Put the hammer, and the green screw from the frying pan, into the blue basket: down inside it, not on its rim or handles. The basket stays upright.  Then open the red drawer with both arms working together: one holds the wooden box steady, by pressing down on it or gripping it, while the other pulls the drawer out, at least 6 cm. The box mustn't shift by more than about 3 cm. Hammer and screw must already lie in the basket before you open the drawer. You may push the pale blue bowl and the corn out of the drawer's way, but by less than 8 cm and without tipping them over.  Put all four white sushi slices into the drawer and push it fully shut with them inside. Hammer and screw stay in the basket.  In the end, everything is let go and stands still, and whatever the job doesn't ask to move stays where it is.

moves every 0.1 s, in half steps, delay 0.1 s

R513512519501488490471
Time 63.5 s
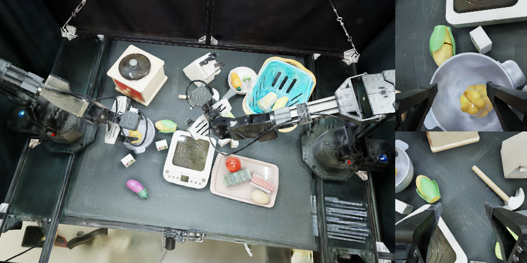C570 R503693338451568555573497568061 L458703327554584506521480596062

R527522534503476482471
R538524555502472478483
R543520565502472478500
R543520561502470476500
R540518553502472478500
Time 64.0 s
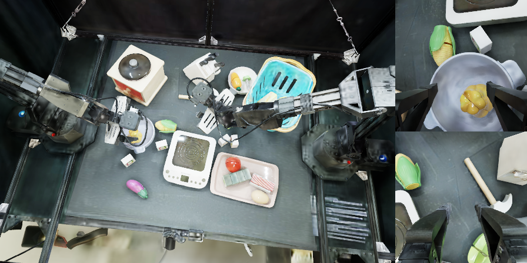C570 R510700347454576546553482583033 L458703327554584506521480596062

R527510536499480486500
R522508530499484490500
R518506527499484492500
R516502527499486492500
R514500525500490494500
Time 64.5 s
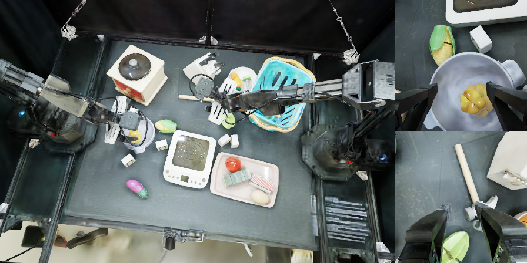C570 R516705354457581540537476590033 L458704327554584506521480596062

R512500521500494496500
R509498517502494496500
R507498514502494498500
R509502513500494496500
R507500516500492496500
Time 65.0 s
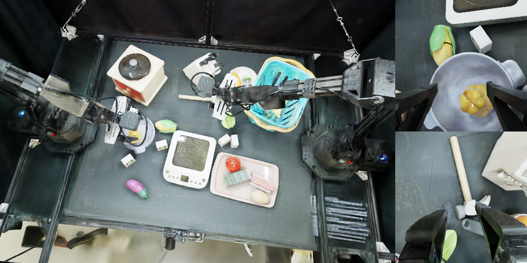C570 R518706357458583538530473592033 L458704327554584506521480596062

R505498516
R503498510
R500498506
R498496502
R498496504
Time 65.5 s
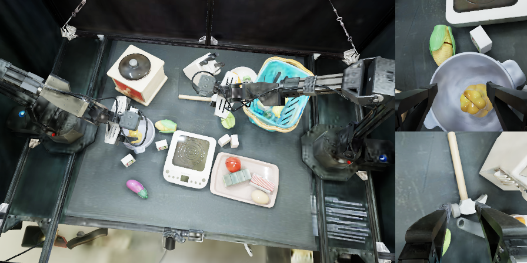C570 R519706359459583537528473592033 L458704327554584506521480596062

R498496502
R500496504
R498496504
R498496504
R498496504
R498496504
R498496504
R498496504
R500496504
R498496504
R498498504
R500496502
R498496502
R493514511
R487530519
R486536523
R487518517
R483510515
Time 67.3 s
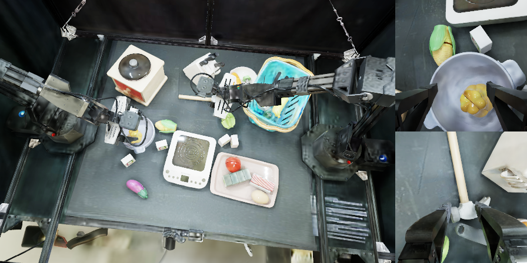C570 R519712361460584536527473592033 L458704327554584506521480596062

R481510515
R483512515
R483508515
R485502513
R485504511
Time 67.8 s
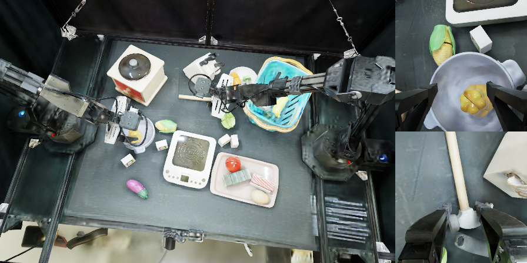C570 R517716363460584536527473592033 L458704327554584506521480596062

R485506511
R483504513
R487500511
R491498509
R492496507
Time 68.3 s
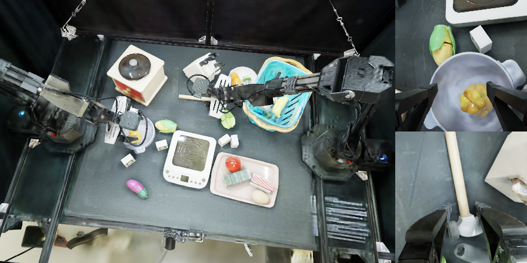C570 R516718364459584536527473592033 L458704327554584506521480596062

R492496507
R495496508
R494496506
R494494506
R494496506
R494496506
R494496506
R494496506
R496498502
hold
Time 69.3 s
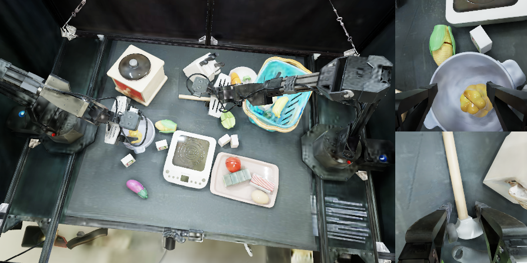C570 R515718365459583537527473592033 L458704327554584506521480596062

R496496500
R498496500
R498496498
R498496498
R498496498
R496496500
R498496498
hold
R498496500500498500494
R498496500500498500494
R498496500500498500487
R498496502500500500487
R498496502502500500487
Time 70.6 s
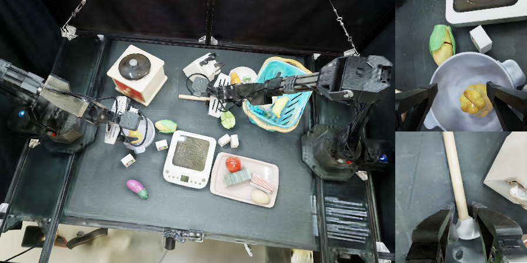C570 R515718364459584536528474592018 L458704327554584506521480596062

R498496502502498502490
R500498500502498500492
R500500498500498500493
R502500500500500500494
R502498500500500500494
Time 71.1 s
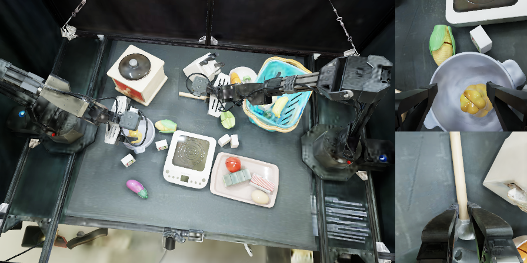C570 R515717365458583536527473592009 L458704327554584506521480596062

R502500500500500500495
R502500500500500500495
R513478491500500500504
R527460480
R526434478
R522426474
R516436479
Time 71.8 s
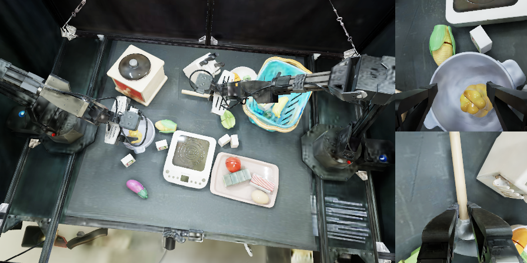C570 R518709364459583537529473592009 L458704327554584506521480596062

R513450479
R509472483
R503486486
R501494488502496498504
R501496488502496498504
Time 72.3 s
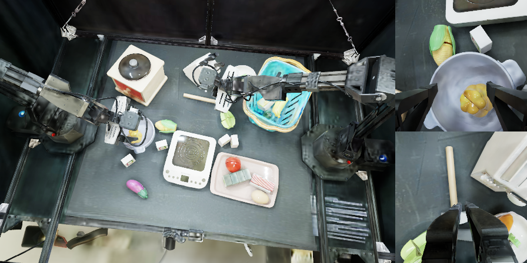C570 R520703362459583537529474592002 L458704327554584506521480596062

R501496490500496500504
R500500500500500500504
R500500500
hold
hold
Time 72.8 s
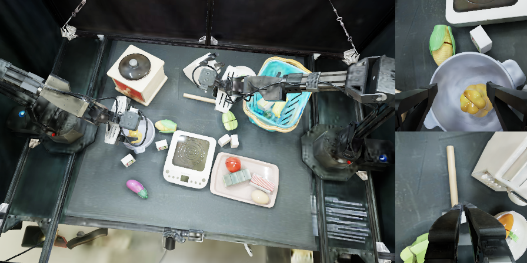C570 R520703362459584537529473592000 L458704327554584506521480596062

hold
R500498500
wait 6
R500498500500500500538
R500498500500500502538
R498496500500500502527
R498498500500500500508
hold
hold
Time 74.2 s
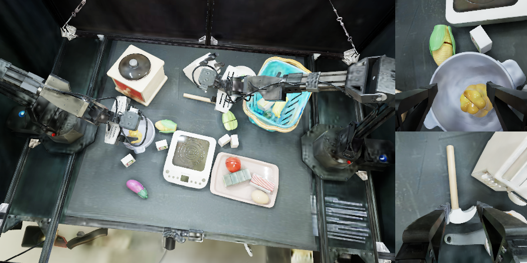C570 R520703362459584537529473592037 L458704327554584506521480596062

hold
R508520493490498497500
R515536485479496491500
R512552493479498491500
R502552500486500495500
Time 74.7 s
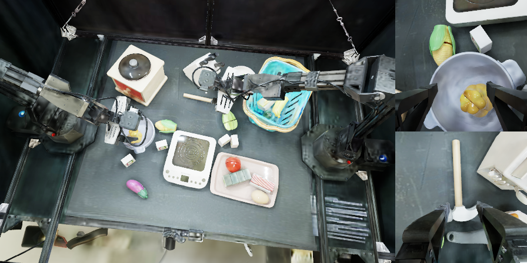C570 R521707360462588529525479595037 L458704327554584506521480596062

R494546504492502497500
R494532502
R494526504
R494522506
R494522506
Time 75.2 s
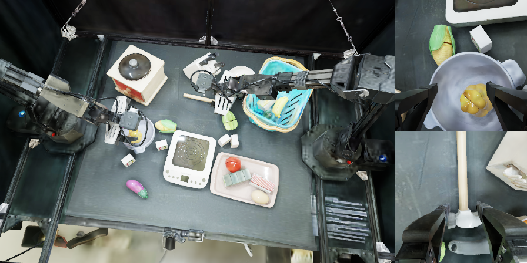C570 R520714361463589526525482595037 L458704327554584506521480596062

R494518506
R495520508
R497520508
R497520508
R496512506
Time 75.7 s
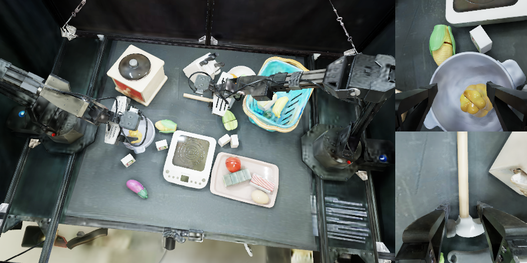C570 R519717362463589526525482595037 L458704327554584506521480596062

R498508502
R500504502
hold
R502504504
R502504502
hold
hold
R502504502
R502504504
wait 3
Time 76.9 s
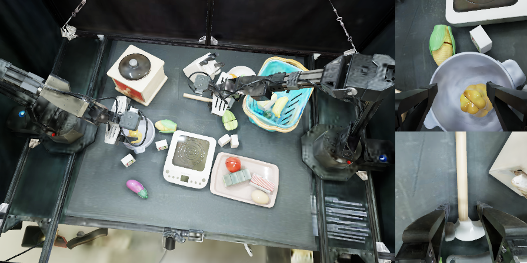C570 R518718362463589526525482595037 L458704327554584506521480596062

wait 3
R500500500498500500494
R502500500498500500494
R500500500500500500487
R498498500500498500487
R500500498500498500487
R500500498500498500487
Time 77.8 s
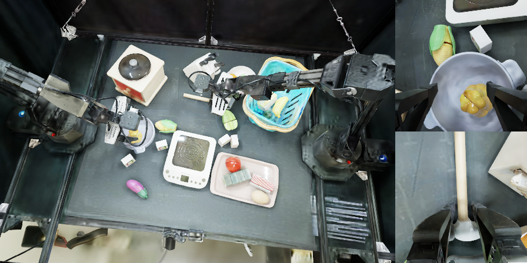C570 R519718362463589526526483595019 L458704327554584506521480596062

R500500500502498500489
R502500500500498500492
R500500498500498500493
R502500498500500500494
R500500498500498500494
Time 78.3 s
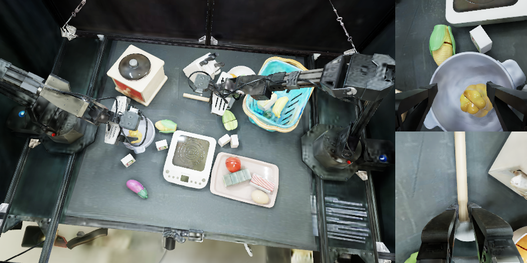C570 R518718362463589526526483595010 L458704327554584506521480596062

R502500498500500500495
R502500496500500500504
R511478491
R521456484
R523430482
R521420480
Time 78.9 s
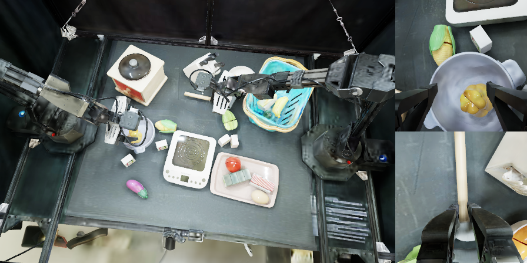C570 R520712362463589526527483595010 L458704327554584506521480596062

R517432481
R513446483
R505468488
R499480490
R497488490
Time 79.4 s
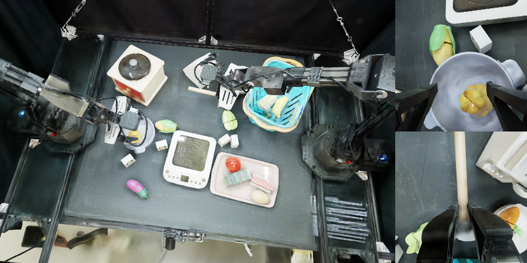C570 R523703361464589526528484595010 L458704327554584506521480596062

R495490492
R495490492
R495490492
R495490492
R495490492
R493490492
R493490490
R493490492
R495490492
R495490492
R499464480498508500500
R504438470496522500500
R503416460494532500500
R505408454492536501500
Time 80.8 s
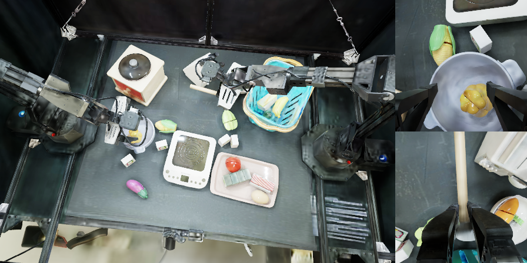C570 R525696357468591528541487590010 L458704327554584506521480596062

R513412457492538501500
R521418456492538501500
R531430462492538501500
R537438463492538499500
R550448466492538499500
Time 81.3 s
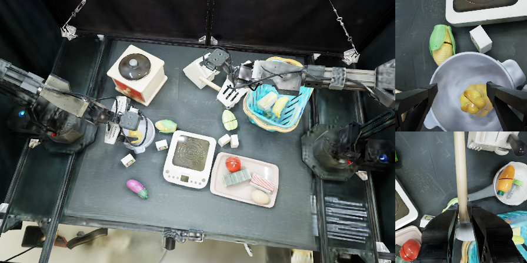C570 R530681350478593529569494572010 L458704327554584506521480596062

R558456468492540499500
R570470469490538499500
R580484472490538499500
R557498478494524496500
R561504482494524494500
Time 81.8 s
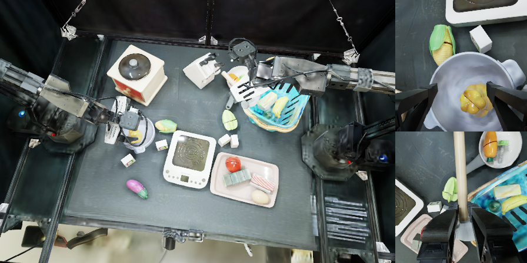C570 R543673345485595528588500548010 L458704327554584506521480596062

R573508481492530495500
R561506484494522496500
R561508488492524497500
R570508491490534495500
R582510498490540495500
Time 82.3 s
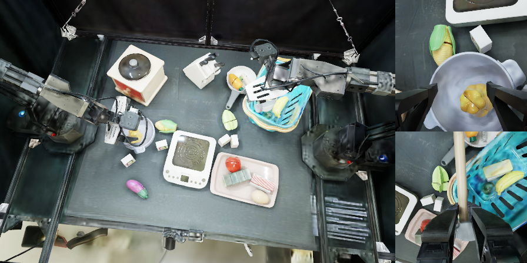C570 R556673341490596525596503528010 L458704327554584506521480596062

R589508506490540495500
R567508505492528495500
R558518522491528493500
R557528536489532493500
R546524531492526495500
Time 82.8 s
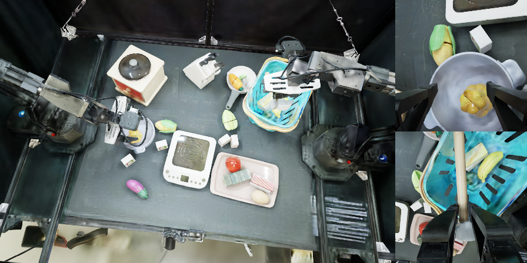C570 R569674345497598520600503502010 L458704327554584506521480596062

R532546520496514494500
R519570511496504494500
R519582511496502494500
R517588511498502494500
R512586505
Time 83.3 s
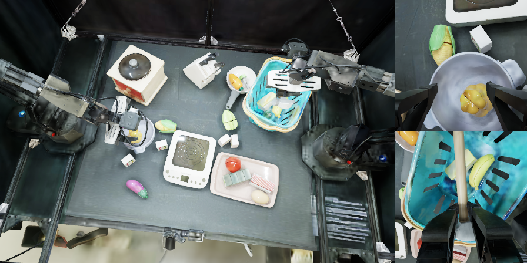C570 R573686350498598518600503493010 L458704327554584506521480596062

R510578501498496496500
R510562499498498494500
R510552499498498494500
R512548497498498494500
R512542497498498494500
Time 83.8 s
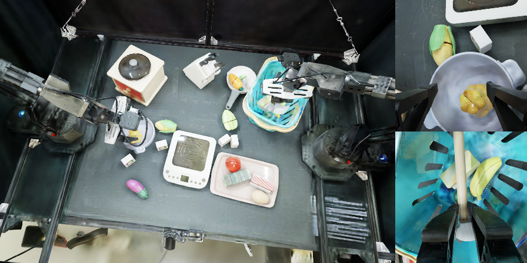C570 R573697351498598518600503494010 L458704327554584506521480596062

R512536499498498494500
R512532497498500494500
R512530497
R512528495500498494500
R512528495498498494500
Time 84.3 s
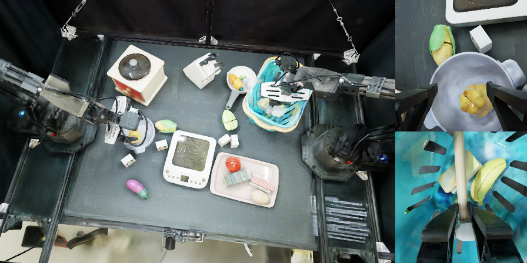C570 R573702351498598518600503493010 L458704327554584506521480596062

R512528495498498494500
R512522495498498494500
R512516495
R512512495
R512512495
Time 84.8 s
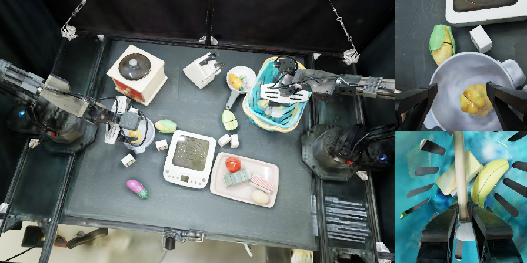C570 R573704351498598518600503493010 L458704327554584506521480596062

R512512495498498494518
R512512495498498494518
R512510495498498496512
R510510495
R512512493498498494500
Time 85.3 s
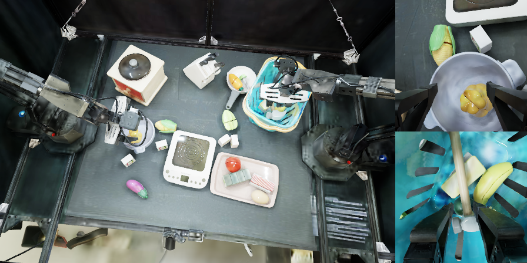C570 R574704351498598518600503493027 L458704327554584506521480596062

R512512493498498494500
R512512493498498494500
R512510493498498494500
R512512493498498494500
R512512493498498494500
R512512493498498494500
R512512493498498494500
R512512493498498494500
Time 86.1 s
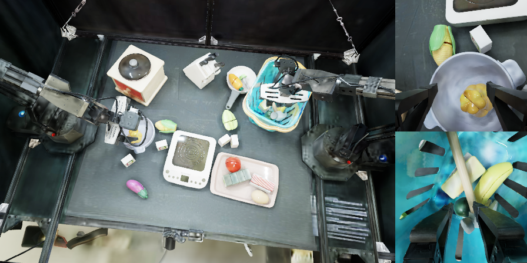C570 R574704351498598518600503493027 L458704327554584506521480596062

R508508495
R508508495
R508508495
R508506495
R508508495
R508508495
R506506496
R508508493
R508508495
R508506495
R507474489
R507442485
R493402488488488497500
R483380491476478498500
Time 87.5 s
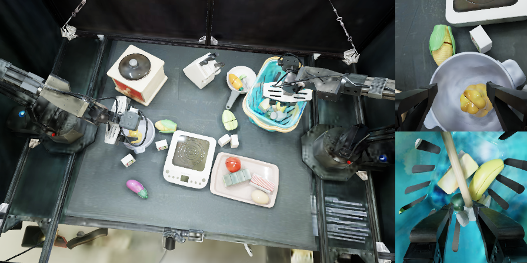C570 R575696350500599516600501495027 L458704327554584506521480596062

R462402507474478500500
R447432520476484500500
R436454525478484500500
R453470519484488499500
R456480531484488499500
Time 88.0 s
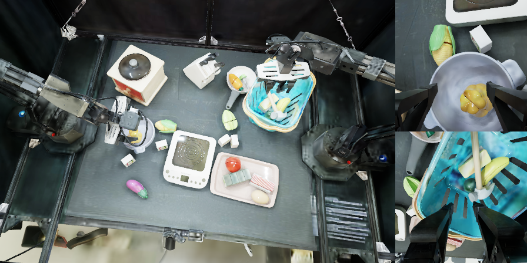C570 R565681353500600498600500508027 L458704327554584506521480596062

R451484546482486499500
R444484556480484499500
R461488543486488501500
R465492547486488501500
R462494557484486501500
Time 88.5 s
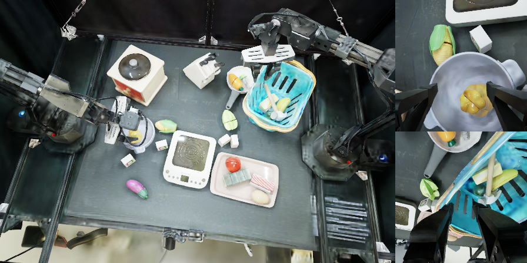C570 R555679363501599487598502518027 L458704327554584506521480596062

R461496569480484499500
R472494554486488501500
R480510552484486501500
R482524555480482501500
R486534561476482502500
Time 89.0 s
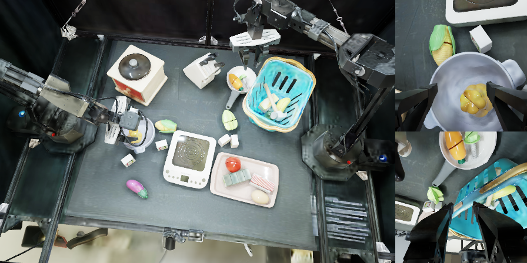C570 R549682376504596473596503528027 L458704327554584506521480596062

R500544550476482502500
R511554535478482502500
R516558525478484502500
R511540515484488503500
R511530511488490503500
